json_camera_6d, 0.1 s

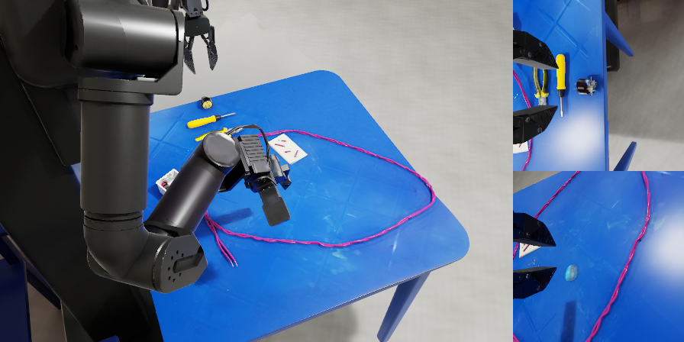R 50 39 1124, 23 24 94, -91 39 12, 29. L -170 -322 1423, 10 83 55, 95 -25 21, 52. Camera 1040, 0 -64 -77
{"right": {"position": [0.050, 0.039, 1.124], "rotation": [0.340, 0.887, -0.313, -0.911, 0.393, 0.122], "gripper": 0.029}, "left": {"position": [-0.170, -0.322, 1.423], "rotation": [-0.308, -0.500, 0.809, 0.946, -0.249, 0.207], "gripper": 0.052}}

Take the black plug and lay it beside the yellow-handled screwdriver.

{"right": {"position": [0.050, 0.039, 1.124], "rotation": [0.340, 0.886, -0.315, -0.911, 0.394, 0.123], "gripper": 0.030}, "left": {"position": [-0.172, -0.324, 1.419], "rotation": [-0.309, -0.500, 0.809, 0.947, -0.244, 0.211], "gripper": 0.052}}
